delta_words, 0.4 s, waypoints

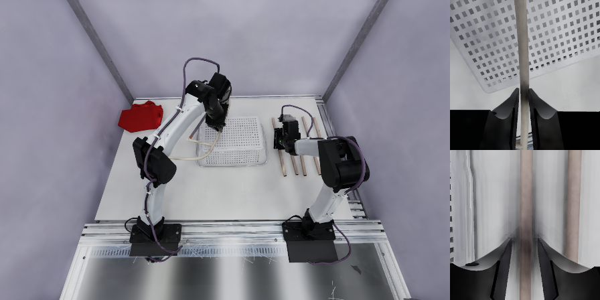R 260 841 538, -3 72 70, 100 0 4, 29. L -32 652 492, 21 92 33, 95 -11 -29, 11. Camera 860, -1 86 51, 100 2 0

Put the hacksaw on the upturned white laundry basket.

R open 1 L right 76 up 12 away 6 tipaway 6 cw 6 tipright 3 close 11
